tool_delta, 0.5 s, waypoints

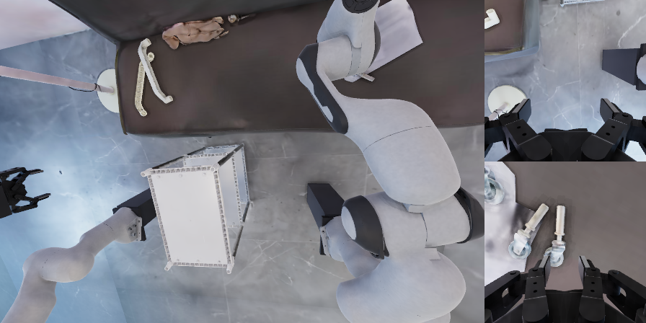R 171 775 242, 1 100 -1, -87 0 -48, 36. L -823 466 -225, 0 100 1, 2 1 -100, 85. Camera 882, -16 96 -23, 99 17 0

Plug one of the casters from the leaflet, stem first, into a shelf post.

R498492504500499504501
